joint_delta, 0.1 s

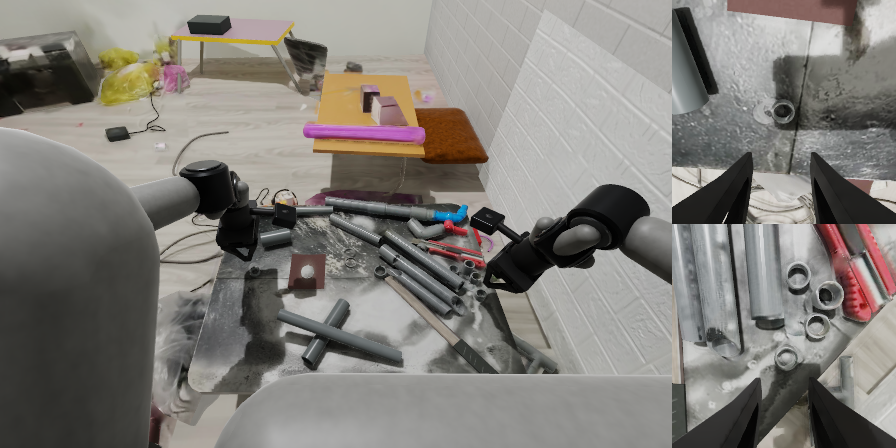R joints 0 66 -13 -136 38 70 -17, 418 -226 78, 22 22 -95, 66 -75 -2, 29. L joints -36 57 -51 -107 -20 41 -69, 485 254 80, 0 0 -100, -99 -10 0, 36. Torso joints 160. Base. Camera 63 58 611, 68 2 -73, 1 -100 -2

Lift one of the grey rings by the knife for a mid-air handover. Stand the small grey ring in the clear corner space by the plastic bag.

R498492487510494492507501 L510493500513495495509499 B500500500
